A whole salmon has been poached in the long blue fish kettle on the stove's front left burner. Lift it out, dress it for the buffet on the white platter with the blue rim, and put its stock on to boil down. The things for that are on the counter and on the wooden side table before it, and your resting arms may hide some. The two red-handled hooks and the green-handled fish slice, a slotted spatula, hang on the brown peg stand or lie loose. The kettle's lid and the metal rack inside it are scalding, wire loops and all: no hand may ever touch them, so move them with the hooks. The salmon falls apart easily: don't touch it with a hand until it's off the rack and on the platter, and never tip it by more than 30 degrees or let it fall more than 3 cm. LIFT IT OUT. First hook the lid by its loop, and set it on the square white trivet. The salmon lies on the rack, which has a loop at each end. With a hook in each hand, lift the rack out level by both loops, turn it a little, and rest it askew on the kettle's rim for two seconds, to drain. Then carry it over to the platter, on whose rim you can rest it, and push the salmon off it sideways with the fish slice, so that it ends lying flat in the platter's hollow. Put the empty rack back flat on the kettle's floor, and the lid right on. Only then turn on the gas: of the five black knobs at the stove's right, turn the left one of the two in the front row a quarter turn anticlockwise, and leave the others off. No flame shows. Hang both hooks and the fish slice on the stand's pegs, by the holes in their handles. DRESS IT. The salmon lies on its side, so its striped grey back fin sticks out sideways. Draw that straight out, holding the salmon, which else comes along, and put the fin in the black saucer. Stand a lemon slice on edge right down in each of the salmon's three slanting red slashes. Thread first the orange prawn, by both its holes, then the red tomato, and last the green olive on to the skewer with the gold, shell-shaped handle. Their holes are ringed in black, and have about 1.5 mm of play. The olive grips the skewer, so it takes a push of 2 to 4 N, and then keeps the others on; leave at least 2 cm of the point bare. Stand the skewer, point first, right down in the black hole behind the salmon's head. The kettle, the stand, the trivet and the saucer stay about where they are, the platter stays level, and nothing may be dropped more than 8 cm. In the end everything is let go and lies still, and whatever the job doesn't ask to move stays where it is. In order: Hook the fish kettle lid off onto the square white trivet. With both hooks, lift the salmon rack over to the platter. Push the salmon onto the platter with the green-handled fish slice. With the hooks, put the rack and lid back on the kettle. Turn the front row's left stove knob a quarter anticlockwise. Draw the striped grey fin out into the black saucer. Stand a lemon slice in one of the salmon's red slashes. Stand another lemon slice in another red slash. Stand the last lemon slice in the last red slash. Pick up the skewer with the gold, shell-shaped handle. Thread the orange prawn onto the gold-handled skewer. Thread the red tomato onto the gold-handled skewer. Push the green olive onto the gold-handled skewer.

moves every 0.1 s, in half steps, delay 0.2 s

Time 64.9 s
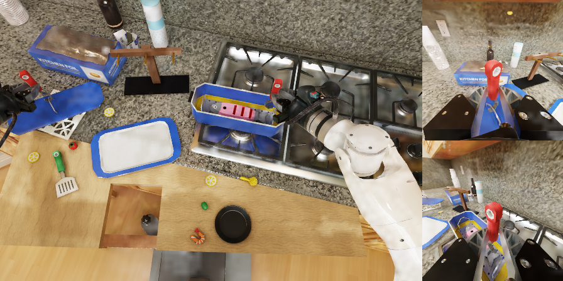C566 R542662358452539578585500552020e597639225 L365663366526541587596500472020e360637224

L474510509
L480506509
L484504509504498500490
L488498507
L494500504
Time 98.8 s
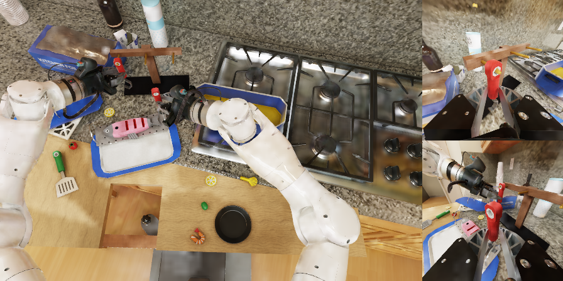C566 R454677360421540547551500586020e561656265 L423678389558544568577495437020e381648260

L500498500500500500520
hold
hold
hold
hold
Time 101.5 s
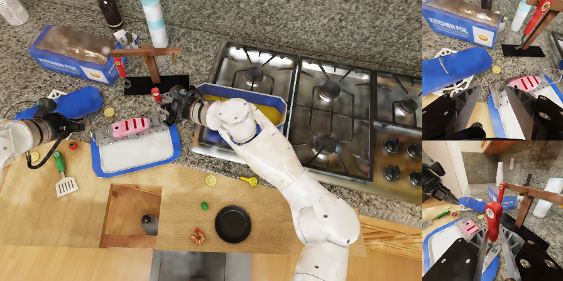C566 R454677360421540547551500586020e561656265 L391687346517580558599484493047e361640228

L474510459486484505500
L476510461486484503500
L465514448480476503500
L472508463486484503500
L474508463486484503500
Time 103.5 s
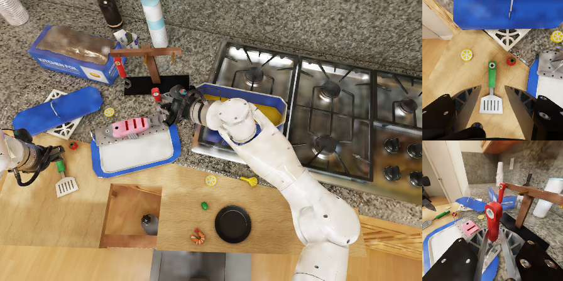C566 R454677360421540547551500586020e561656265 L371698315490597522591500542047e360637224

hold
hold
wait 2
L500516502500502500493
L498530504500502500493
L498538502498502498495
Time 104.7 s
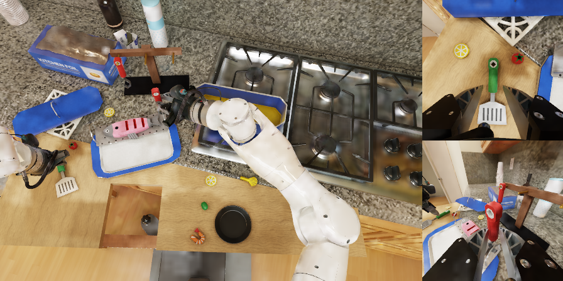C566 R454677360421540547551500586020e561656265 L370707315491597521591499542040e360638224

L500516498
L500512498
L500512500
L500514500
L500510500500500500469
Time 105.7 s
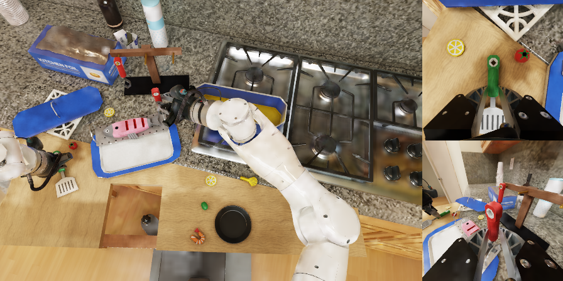C566 R454677360421540547551500586020e561656265 L370712315491597522591499541020e360638224

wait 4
L500484500
L500466500
L505434516506500502490
L507416528510502501490
L517410553518504505490
L520410571524504509490
L526412579526504509490
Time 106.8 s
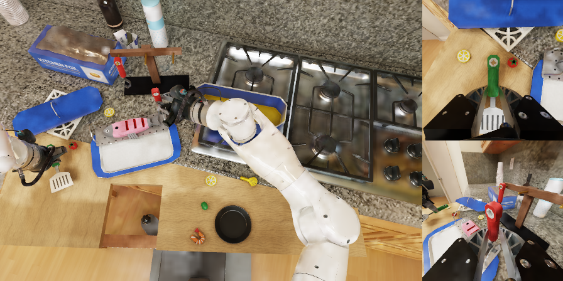C566 R454677360421540547551500586020e561656265 L371700318489596525591499541020e361638225

L524410579528502509490
L528414579530502508490
L532418580533504510490
L542442572531506510490
L545460560528504509490e505494516
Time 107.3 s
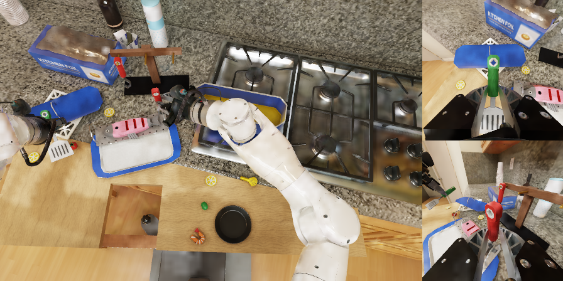C566 R454677360421540547551500586020e561656265 L376679338482586548592498538020e363638234

L540474546524504507490e505492510
L542480546524506509490
L549484552529506511490
L544494538520504507490
L546502534522504509490
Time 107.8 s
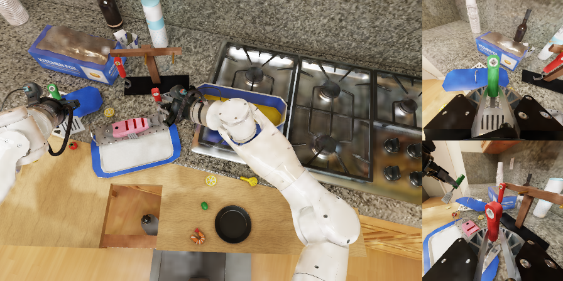C566 R454677360421540547551500586020e561656265 L385669353477568569594497535020e365639238

L550498541531504512490
L547510524518506507490
L545512522520506507490
L552506535533504510490
L573524526533506512490
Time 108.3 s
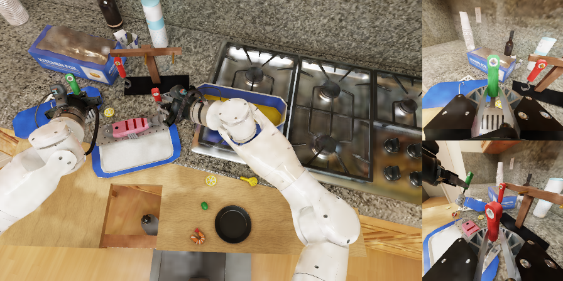C566 R454677360421540547551500586020e561656265 L396668362474549583595497532020e367643242

L569526518533506512490
L564528507533506512490
L558528501529504511490
L536524498516502507490
L526520499514502505490
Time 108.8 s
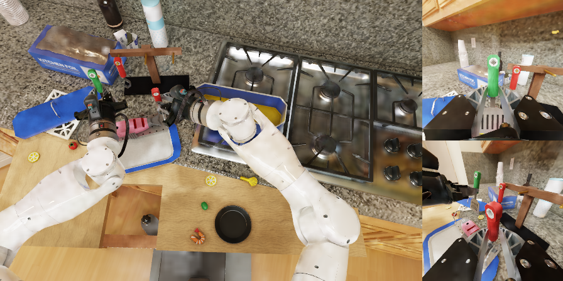C566 R454677360421540547551500586020e561656265 L411670368474516595596498527020e372651248

L522512499516500505490
L526522497512502505490
L518514499510500503490e516532503
L512512499508500504490e514530501
L506506500
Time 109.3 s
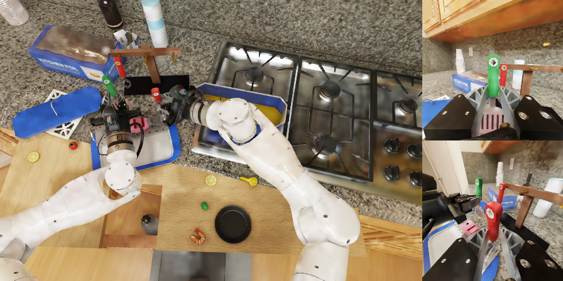C566 R454677360421540547551500586020e561656265 L419674368475501597597500525020e376658251

L500510500
L502512500
L502516500
L500514500
L500508500
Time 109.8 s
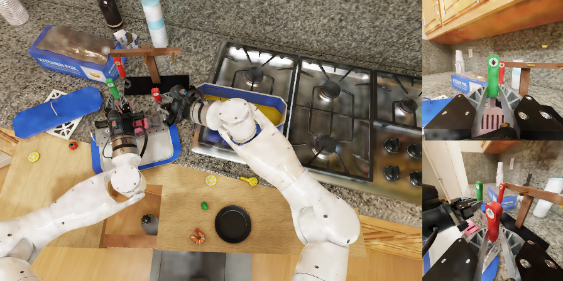C566 R454677360421540547551500586020e561656265 L420677367475498597597500525020e378662251

hold
Le504510498
Le504510498
hold
hold
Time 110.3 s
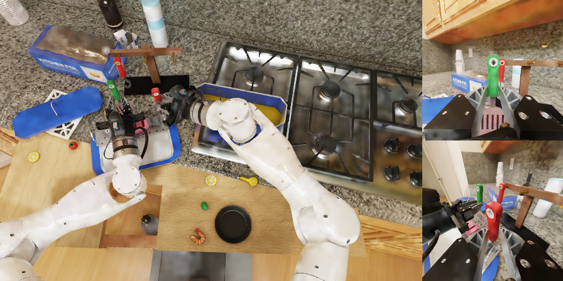C566 R454677360421540547551500586020e561656265 L420678367475498597597500525020e378663250

hold
hold
hold
hold
hold
L502510498
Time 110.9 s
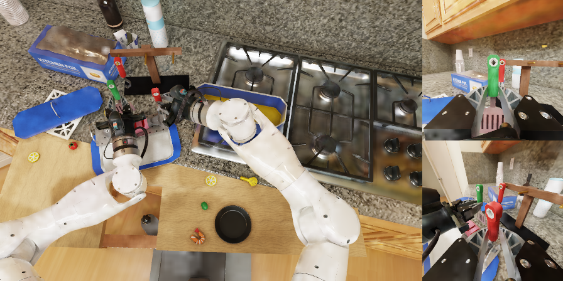C566 R454677360421540547551500586020e561656265 L420678367475498597597500525020e378663250

L502522496
L502536492
L501542490
L503530480
L503514474e499518486
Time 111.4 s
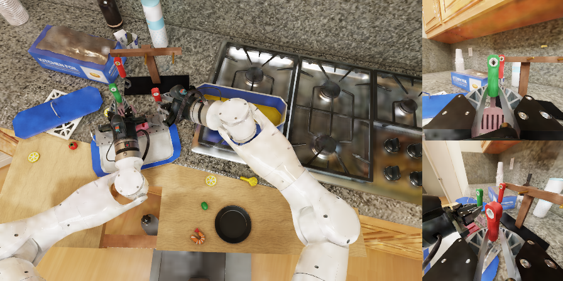C566 R454677360421540547551500586020e561656265 L421683366475498597597500525020e379665250

L507502474e497516482
L505502474
L505500474
L505500476
L505502476
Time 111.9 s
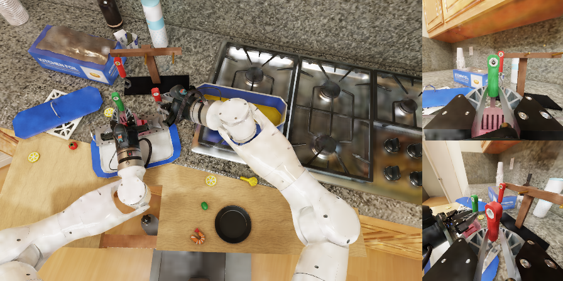C566 R454677360421540547551500586020e561656265 L422685361475498597597500525020e379668247

L505502474e499516484
L507504474e501520482
L507502476
L507500476
L507500476
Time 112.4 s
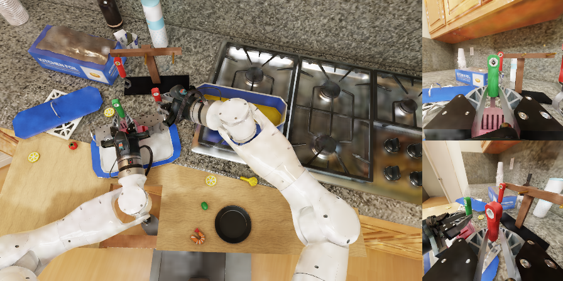C566 R454677360421540547551500586020e561656265 L424686355475498597597500525020e378670243

L505504474e501516482
L505502476e501520480
L503502486
L505500488
L503498486
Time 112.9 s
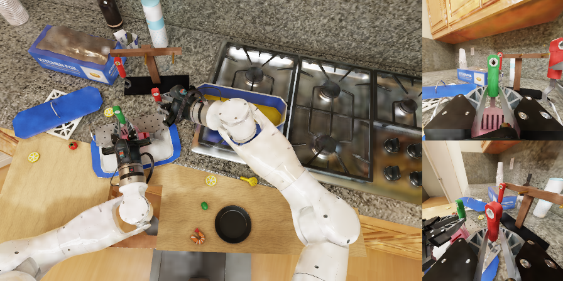C566 R454677360421540547551500586020e561656265 L425686349475498597597500525020e377673240

L505500484e505518484
L503502488e505522482
L503504488
L503500488
L502498492
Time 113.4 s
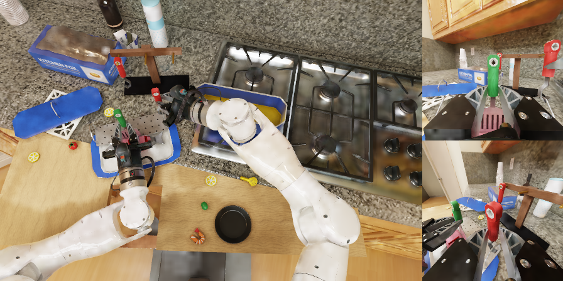C566 R454677360421540547551500586020e561656265 L426686346475498597597500525020e378675237

L500500496e504510494
Le504510494
hold
hold
hold
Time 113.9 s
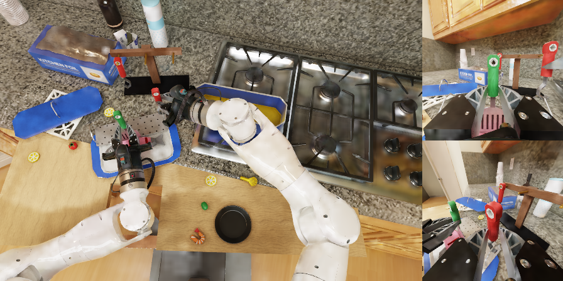C566 R454677360421540547551500586020e561656265 L426686345475498597597500525020e378676236

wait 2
R500508502 L500496500
R498516502 L500492502
R496524500 L498486504
R496524498 L496480508e506514492
R488514497 L495474510e507516490
R478508495 L495476510
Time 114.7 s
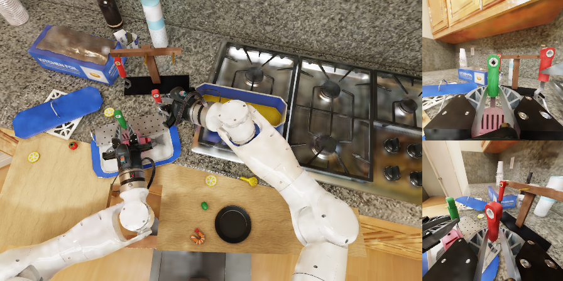C566 R454680360421540547551500586020e560657265 L426684345475498597597500525020e378676236

R468502492 L495476514
R467500490 L495474516
R476486491 L495472516e508510500
R484472493 L495470516e510514497
R492466498 L494482508
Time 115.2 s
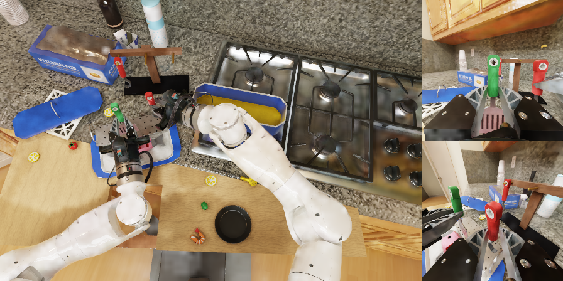C566 R448681359421540547551500586020e558658266 L425679349475499597597500525020e379678235

R496470500 L496490504
R498480500 L498496502
R498480500 L498496504
R496480498 L498494504e510514495
R496480498 L498492504e512518493
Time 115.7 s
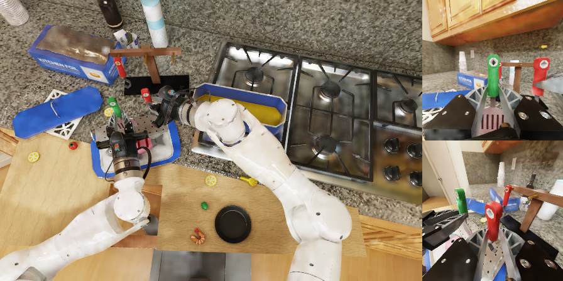C566 R447675359421540547551500586020e557656267 L425676350475498597597500525020e380679235

R496480498 L496496502
R498488500 L496496502
R498492500
R498496498
R498496498
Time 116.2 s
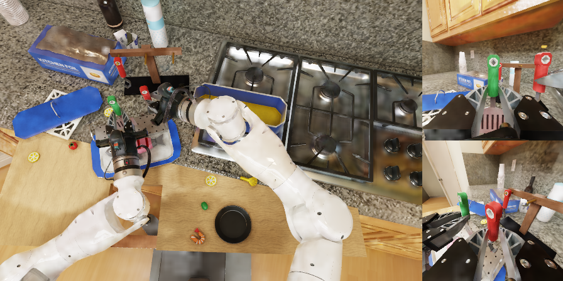C566 R447672359421540547551500586020e557655267 L425674351475498597597500525020e381681234

R498496500
hold
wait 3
R514488499 L502484502
R528476499 L504470506
R544464500 L509446510
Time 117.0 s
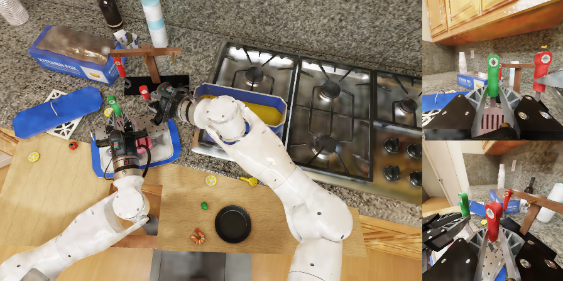C566 R447672358421540547551500586020e558654267 L425674351475498597597500525020e381681234

R552460497 L511434511502502498490
R562464499 L511426511e517508515
R566474497 L511428511502504498490e521512515
R568484496 L511432509
R568488496 L509430510504502500490
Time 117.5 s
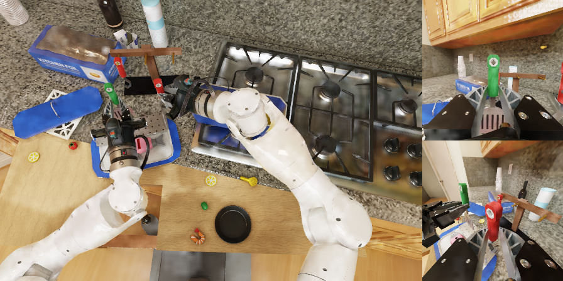C566 R461664359421540547551500586020e565651264 L427661354476499597597500524020e383681238

R540492498 L506454506
R530496498 L506456508502502500490
R534496494 L511446509e523506523
R528498501 L511428515504504498490e532506530
R506498500 L517434521502506498490
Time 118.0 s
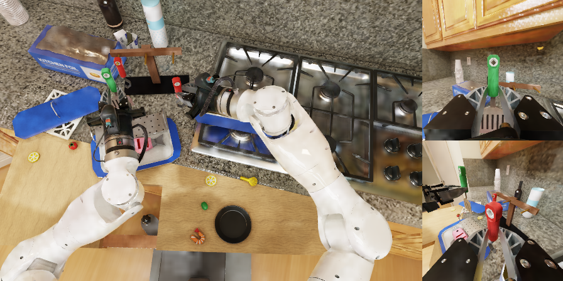C566 R473661358421540547551501586020e572648260 L429649356478498598598501522020e387681243

L520444529502506500490
L526450535504508500490
L530486540502508500490
L534516542502510500490
L530544536500508500490
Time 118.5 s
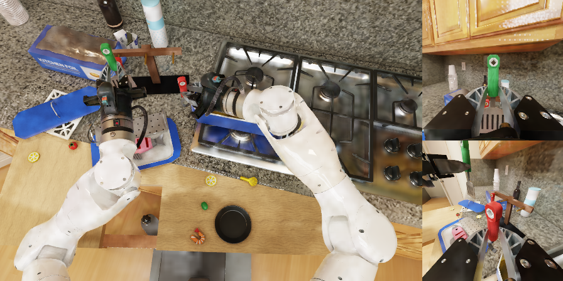C566 R476661358421540547551501586020e574648259 L434635363484496599599500516020e393680251

L522552529500506500490
L517562521
L513568515500504500490e505522480
L511570511e505522478
L509572512
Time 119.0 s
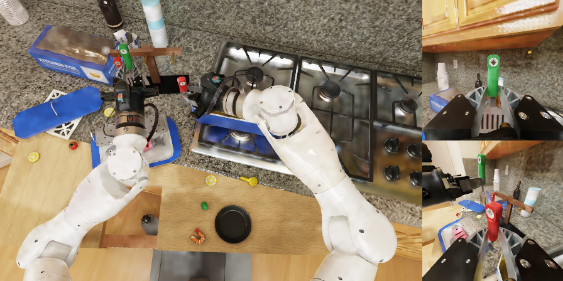C566 R476661358421540547551500586020e574648259 L440645370490495599600499510020e394681251

L511568511500502500490
L511568511
L509570512498504500490
L511568509
L509564510
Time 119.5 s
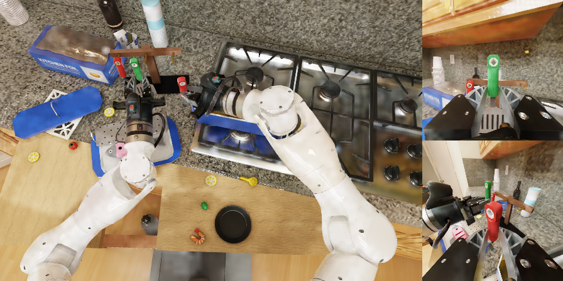C566 R476661358421540547551500586020e574648259 L443662373493494600600499507020e395685247

L509558510500502502490
L506544508
L503530514e514510497
L505518520e518510503
L499514520
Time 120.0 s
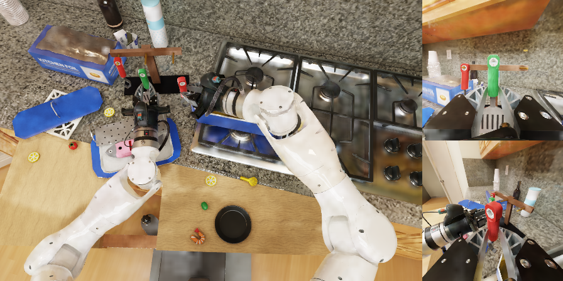C566 R476661358421540547551500586020e574648259 L444675376494494600600500506020e396687245

L497510516
L499500512
L501498512
L503496514
L503498516
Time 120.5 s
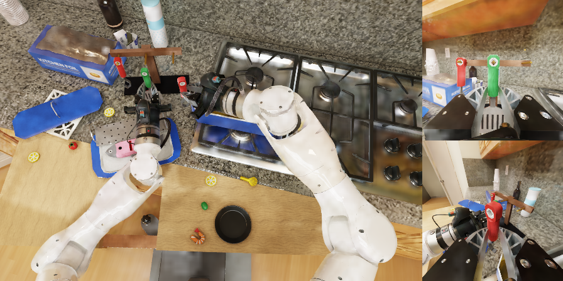C566 R476661358421540547551500586020e574648259 L444679380494495600600500506020e399688246

L501498514
L500498508
L502496502
L504496500
L504496500
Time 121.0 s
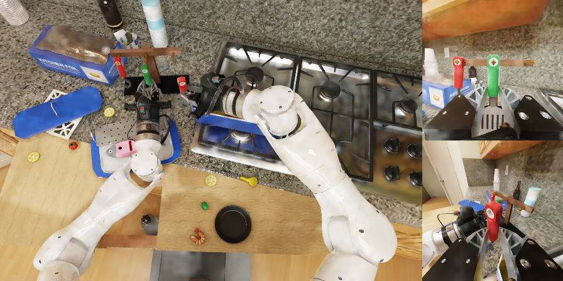C566 R476661358421540547551500586020e574648259 L444679383494495600600500506020e400688248

L504496500
L504496500
L502496500
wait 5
L498500506502502498490
L497500512504504498490
L495504512
L493502510
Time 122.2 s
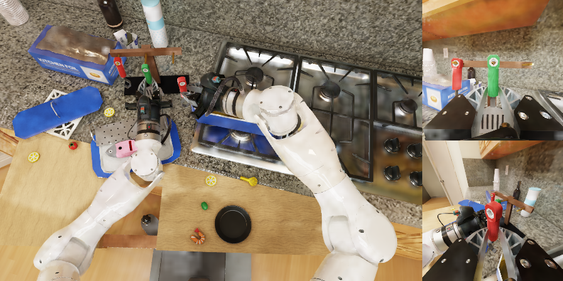C566 R476661358421540547551500586020e574648259 L445678383496493600600499504020e400688248

L496500508
L498502508
L499502510
L497502510
L498502508
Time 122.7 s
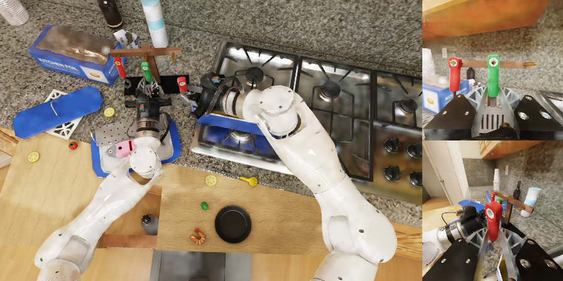C566 R476661358421540547551500586020e574648259 L445678385496492600600499504020e401687249

L497504510
L499502514
L497502516
L499504516
L499504514
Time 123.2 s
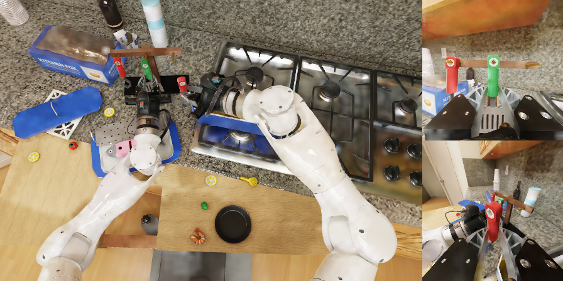C566 R476661358421540547551500586020e574648259 L444678388496492600600499504020e402687251

L499504514
L497502514
L499504512
L498504508
L498504504
